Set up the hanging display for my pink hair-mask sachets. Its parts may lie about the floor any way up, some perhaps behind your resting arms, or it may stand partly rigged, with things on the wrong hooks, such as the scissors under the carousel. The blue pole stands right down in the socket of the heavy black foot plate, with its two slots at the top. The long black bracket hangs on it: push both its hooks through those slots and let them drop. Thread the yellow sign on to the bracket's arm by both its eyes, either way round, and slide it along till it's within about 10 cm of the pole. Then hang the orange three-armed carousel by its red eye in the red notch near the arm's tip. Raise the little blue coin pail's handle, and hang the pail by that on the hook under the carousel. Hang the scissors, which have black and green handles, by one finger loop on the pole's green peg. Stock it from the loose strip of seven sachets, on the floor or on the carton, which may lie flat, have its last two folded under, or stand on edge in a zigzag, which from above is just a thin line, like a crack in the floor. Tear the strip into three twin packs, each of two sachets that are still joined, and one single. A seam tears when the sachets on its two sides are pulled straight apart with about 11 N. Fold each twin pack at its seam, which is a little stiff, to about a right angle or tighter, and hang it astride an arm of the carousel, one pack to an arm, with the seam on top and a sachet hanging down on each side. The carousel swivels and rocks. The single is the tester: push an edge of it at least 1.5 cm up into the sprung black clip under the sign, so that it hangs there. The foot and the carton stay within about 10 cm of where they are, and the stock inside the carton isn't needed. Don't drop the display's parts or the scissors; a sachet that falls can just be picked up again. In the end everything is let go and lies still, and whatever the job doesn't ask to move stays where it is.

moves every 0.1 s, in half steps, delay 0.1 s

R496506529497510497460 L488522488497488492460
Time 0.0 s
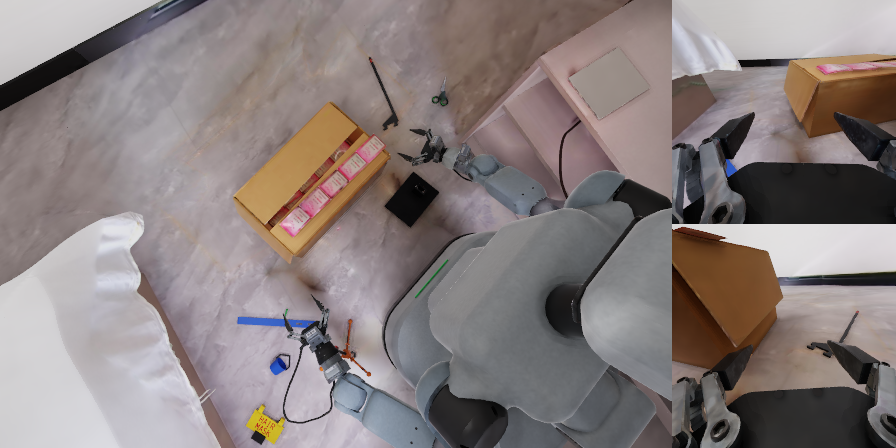C583 R560801367413526542543501590102e656720274 L469766223448525582584499554101e582698138

R492512558493522492460 L477544474493474486460
R482508573493526492460 L473552472492468483460e503498499
R481504572494526493460 L474550475492470483477e492496490
R482506573494526493468e473510525 L479552478490472482489
R481506571492526494480e474508532 L478552477492470483500
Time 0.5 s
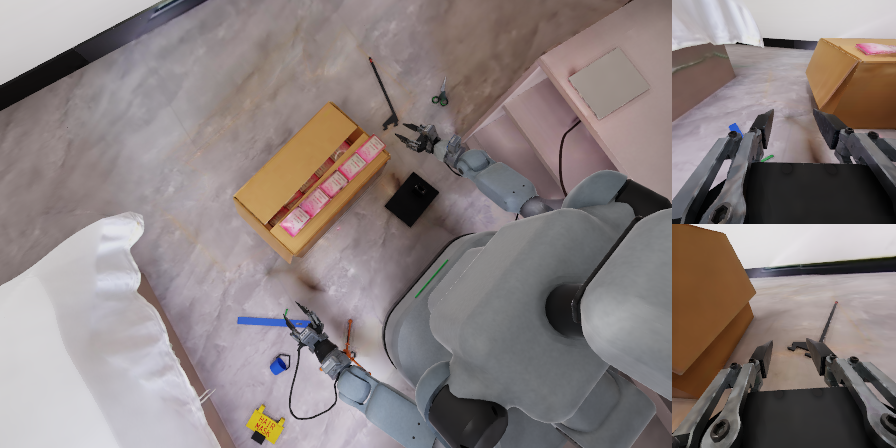C583 R559804381425535556561503579044e649723276 L463777215435538566569493572052e583699139

R480508570493524492493 L474548480492470483500e485512504
R481510571493524492500 L473550477492470483500e472512494
R482512569493524492500 L476550480492472483500
R483512571493526492500 L477554479492470483500
R483510571493526492500e449506545 L474552475492470483500e472528518
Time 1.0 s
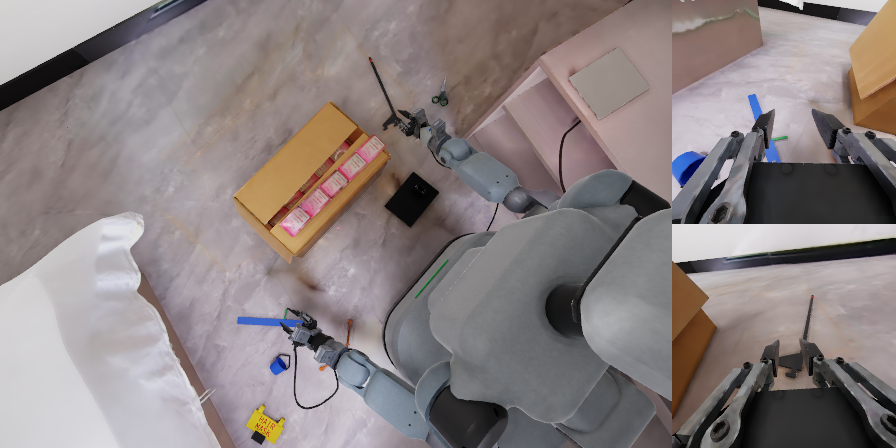C583 R556808398442545568577502563031e639725283 L456791208427553542544491589051e580704142

R483510571492526494500e448502553 L474552475492470483500e460528511
R483512571493524492500 L473552477492472483500
R485514568493524492500 L476552480494472484500
R486508542495514496500 L482532487496482489500e466520511
R488514532497508497500 L484528486495484491500e461514500
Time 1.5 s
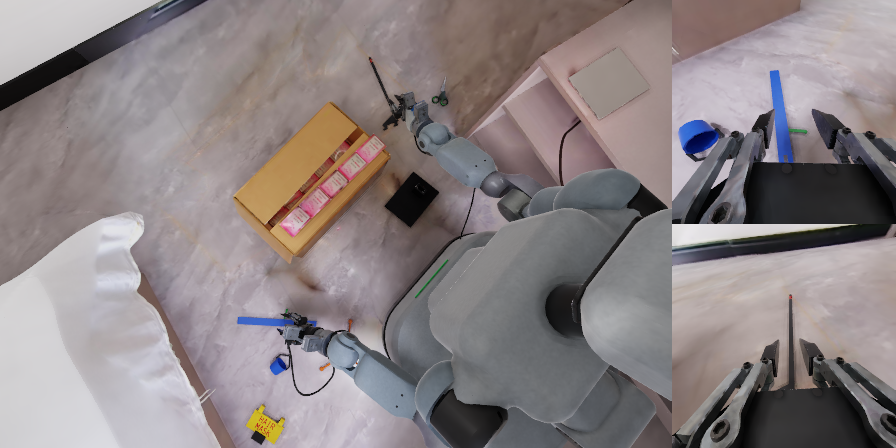C583 R552810415461552576589501545031e625726294 L450803201427566519519492598051e574711150

R495524531497508497500e472490542 L483530484493484490500
R491520531496508498500e473488545 L486532492496484489500
R494512524 L489522491498488495500
R494512517 L494512493499494497500e471500487
R498514514 L500506496e470492473
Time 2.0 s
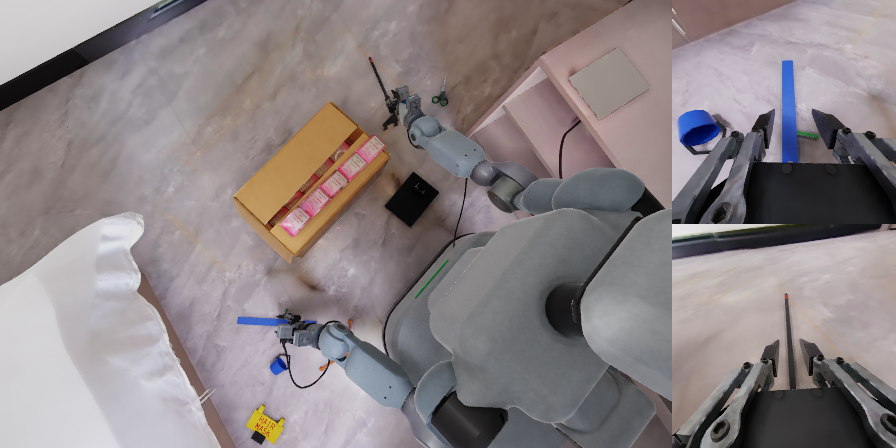C583 R550814421466555577592500540031e618724302 L447809198430571508506495600051e568715153

R499514513
R499510513 L505504502
R497510512
R497510512 Le481492483
R498510510e494490524 Le479492479
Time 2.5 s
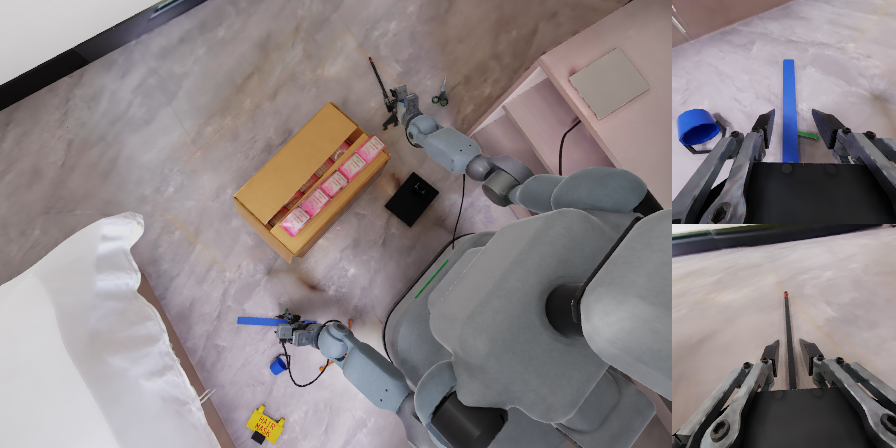C583 R549817424466555577592500540031e614723305 L447810198431572507506495600051e565714149

R501506507e501492518
R502500505
hold
hold
hold
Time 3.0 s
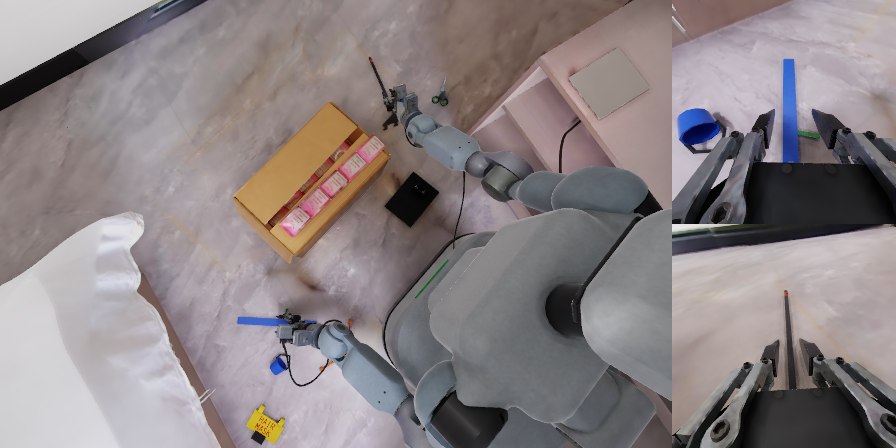C583 R549818425466555577592500540031e613722308 L447810198431572507506495600051e563713148

hold
hold
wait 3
Re517492521
Re533480543
Re536472558
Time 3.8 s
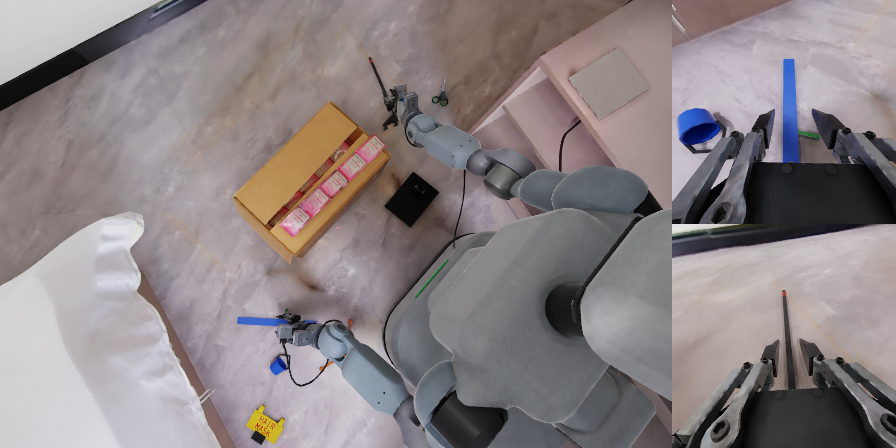C583 R550818425467555577592501538031e615721311 L447810198431572507506495600051e562713147

R494502495e528466561
R506500501502498495500e522460567
R525496513505502494500e517452575
R533496519504504495500e511442584
R531502514502504496500e499432594
